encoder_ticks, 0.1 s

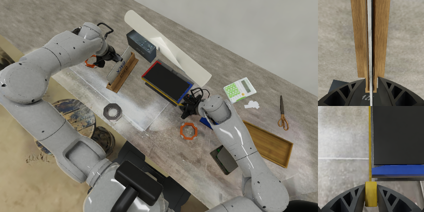R joints -1 -57 -5 -90 58 41 39, 445 51 93, 5 58 -81, 100 -8 0, 12. L joints 106 49 -75 -91 43 -43 6, 443 479 166, 34 4 -94, -13 99 0, 24. Camera 119 -26 954, 28 20 -94, 57 -82 0
2034,1401,1986,1026,2706,2512,2492,12,3256,2607,1194,1008,2534,1562,2115,24

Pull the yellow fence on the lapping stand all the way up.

2042,1402,1990,1023,2709,2516,2498,0,3256,2607,1194,1008,2534,1562,2115,24
